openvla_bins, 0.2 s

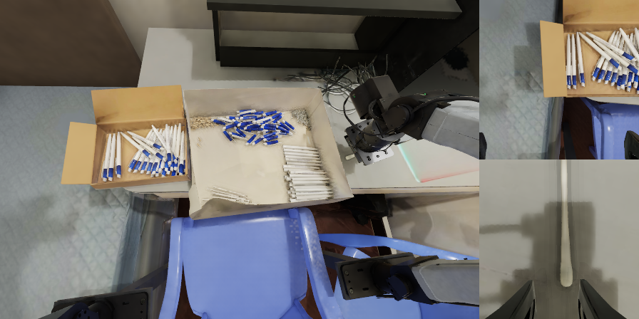R 333 -28 539, 27 18 95, 34 90 -27, 31. L -372 -8 231, -10 -12 99, 99 -10 8, 98. Camera 530, 5 -34 -94

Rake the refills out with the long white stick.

128 128 128 128 128 128 79 128 128 128 128 128 128 255
